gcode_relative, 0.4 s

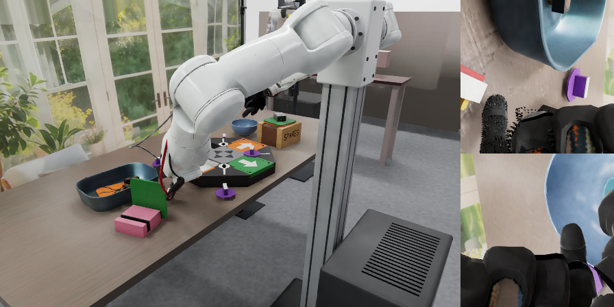R 567 -367 102, 30 -18 -94, -51 -86 0, 22, tips -6 -139 193, 4 -155 186, 0 -131 118, 8 -123 102, 20 -127 101. L 428 289 32, 47 35 -81, 60 -80 0, 62, tips -52 123 192, -33 194 192, -19 132 96, -3 134 89, 8 132 78. Camera -325 938 550, 56 -73 -38, -79 -61 0

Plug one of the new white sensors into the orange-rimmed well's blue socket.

T1 G91 G1 X0.0 Y0.0 Z0.0 A0.0 B0.0 C0.0 S24.3
T2 G91 G1 X-0.2 Y0.1 Z-5.2 A0.0 B0.0 C0.0 S63.9
